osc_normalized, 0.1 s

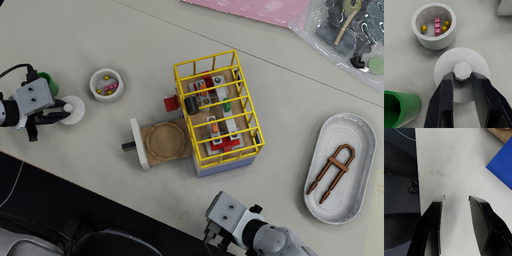R 178 -69 62, 11 66 -74, 99 -17 0, 24. L 260 281 59, 49 -54 -68, -75 -66 -2, 16. Camera 101 -53 940, 24 9 -97, 37 -93 0

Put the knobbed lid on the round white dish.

[0.000, 0.000, 0.000, 0.000, 0.000, 0.000, 0.38, 0.033, -0.014, 0.014, 0.002, 0.003, -0.003, 1.00]
